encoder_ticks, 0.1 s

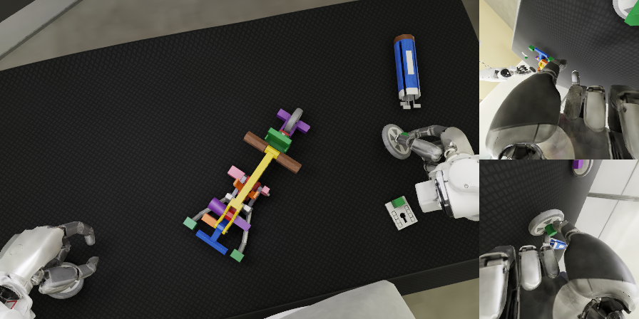R joints 97 -73 -40 112 -15 -54 -31, 428 -317 70, 51 50 -70, -7 84 54, 18, tips -41 -84 194, -39 -110 195, -20 -77 100, 0 -78 94, 18 -84 82. L joints -26 -74 97 108 -93 13 7, 353 304 105, -7 -50 -86, 99 8 -13, 22, tips -42 81 193, -41 111 193, -22 77 101, -3 78 96, 16 84 85. Camera 239 62 940, 25 -6 -97, -24 -97 0
3152,1214,1595,3321,1880,1434,1692,18,-41,-84,194,-39,-110,195,-20,-77,100,0,-78,94,18,-84,82,1750,1208,3157,3278,988,2199,2127,22,-42,81,193,-41,111,193,-22,77,101,-3,78,96,16,84,85

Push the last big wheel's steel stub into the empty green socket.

3152,1214,1595,3321,1880,1434,1692,0,-41,-84,194,-39,-110,195,-20,-77,100,0,-78,94,18,-84,82,1744,1216,3158,3279,989,2185,2122,24,-42,81,193,-41,110,193,-22,77,101,-3,78,96,16,84,85
